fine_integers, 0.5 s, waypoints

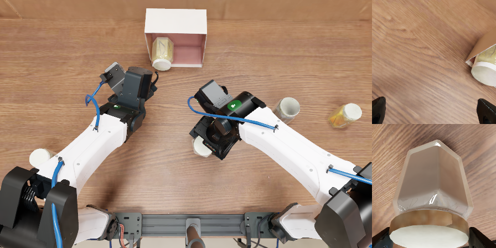R 225 -33 111, -9 25 -97, -61 -78 -14, 64. L 400 188 123, 69 20 -69, 54 -78 31, 81. Camera 63 35 791, 31 -2 -95, 0 -100 2
22459,-3284,11074,-27690,9382,2383,6416,40004,18797,12321,26463,10094,12072,8071

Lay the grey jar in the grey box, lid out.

26852,-2480,13754,-26560,7867,-3922,2360,35965,25616,15915,25182,15411,11003,7954
